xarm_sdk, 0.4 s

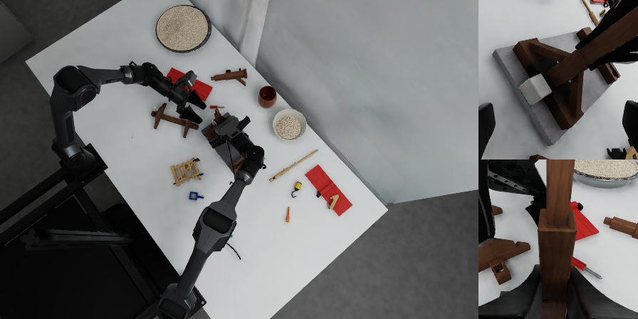R 469 88 100, 3 92 -39, 100 -4 0, 18. L 439 167 83, 30 -81 -50, -54 -58 61, 100. Camera 259 -277 1132, 16 20 -97, 77 -64 0
right.set_servo_cartesian([468.5, 88.2, 99.8, 179.7, -66.9, 88.1])
right.set_gripper_position(152)
left.set_servo_cartesian([438.6, 166.6, 83.5, 129.3, -37.7, -6.2])
left.set_gripper_position(850)

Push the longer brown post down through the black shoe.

right.set_servo_cartesian([468.0, 89.1, 93.9, 179.7, -67.1, 88.4])
right.set_gripper_position(1)
left.set_servo_cartesian([438.7, 166.6, 83.2, 129.3, -37.7, -6.2])
